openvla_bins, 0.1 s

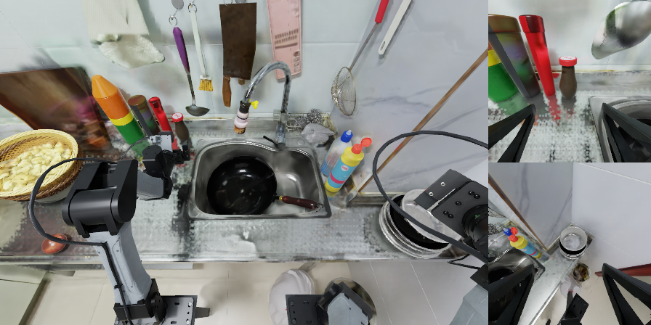R 368 79 322, 61 -1 79, 62 63 -47, 97. L -279 -74 798, -3 -67 75, 100 -3 1, 97. Camera 695, -2 -60 -80

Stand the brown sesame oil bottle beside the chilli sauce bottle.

128 128 128 128 128 128 254 128 128 128 128 128 128 254
